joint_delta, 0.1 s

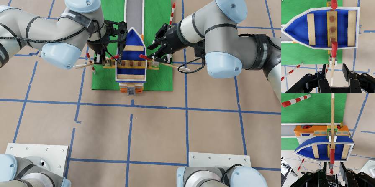R joints 93 -101 118 -117 -55 -269, 419 -69 276, 11 58 -81, -99 -2 -15, 33. L joints -109 -85 -110 -66 93 70, 419 102 240, 15 0 -99, -99 -1 -15, 44. Camera -4 -44 900, 39 1 -92, 5 -100 1

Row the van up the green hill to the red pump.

R500500500500500500501 L499503504495501499501
